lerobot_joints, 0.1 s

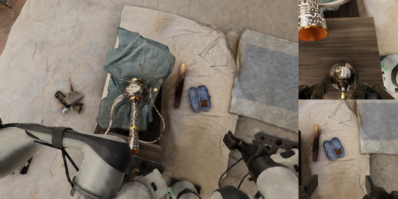R joints -7 -64 -6 -163 -1 125 -10, 344 -532 392, 46 -1 -89, 0 -100 2, 87. L joints -46 38 -54 -69 28 92 -95, 103 -210 360, -1 0 -100, -1 -100 0, 48. Camera 277 -207 1045, 16 5 -99, 27 -96 0
{"right_j1.pos": -6.8, "right_j2.pos": -63.8, "right_j3.pos": -5.7, "right_j4.pos": -162.5, "right_j5.pos": -1.3, "right_j6.pos": 124.9, "right_j7.pos": -10.2, "right_grip.pos": 99, "left_j1.pos": -46.4, "left_j2.pos": 37.8, "left_j3.pos": -54.2, "left_j4.pos": -68.7, "left_j5.pos": 28.4, "left_j6.pos": 92.4, "left_j7.pos": -94.9, "left_grip.pos": 54}

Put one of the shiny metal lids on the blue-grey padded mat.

{"right_j1.pos": -6.8, "right_j2.pos": -63.8, "right_j3.pos": -5.7, "right_j4.pos": -162.5, "right_j5.pos": -1.3, "right_j6.pos": 124.9, "right_j7.pos": -10.2, "right_grip.pos": 100, "left_j1.pos": -45.7, "left_j2.pos": 36.9, "left_j3.pos": -54.0, "left_j4.pos": -71.5, "left_j5.pos": 28.4, "left_j6.pos": 94.5, "left_j7.pos": -96.2, "left_grip.pos": 8}
